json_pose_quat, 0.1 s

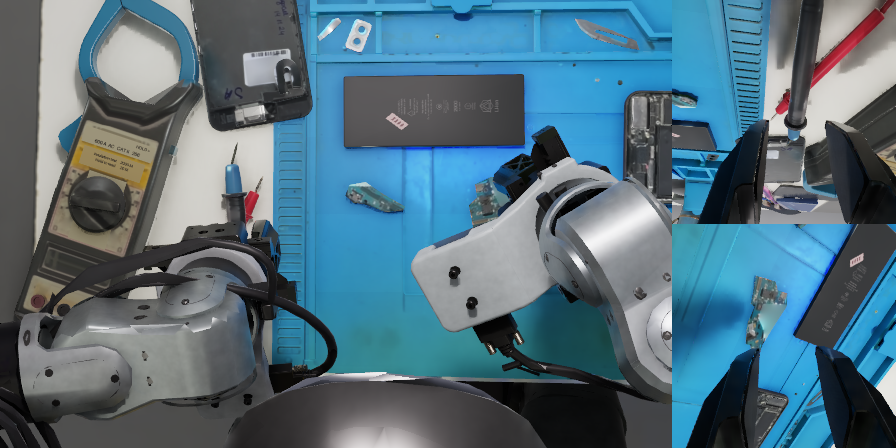R 202 -64 89, 20 19 -96, 83 48 27, 29. L 173 124 45, 37 5 -93, -14 99 0, 32. Camera 146 7 856, 5 6 -100, 4 -100 -6
{"right": {"position": [0.202, -0.064, 0.089], "rotation": [0.038, 0.490, 0.861, 0.134], "gripper": 0.029}, "left": {"position": [0.173, 0.124, 0.045], "rotation": [0.189, -0.067, 0.980, 0.011], "gripper": 0.032}}

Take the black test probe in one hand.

{"right": {"position": [0.202, -0.062, 0.089], "rotation": [0.040, 0.485, 0.863, 0.133], "gripper": 0.028}, "left": {"position": [0.171, 0.126, 0.044], "rotation": [0.187, -0.067, 0.980, 0.015]}}
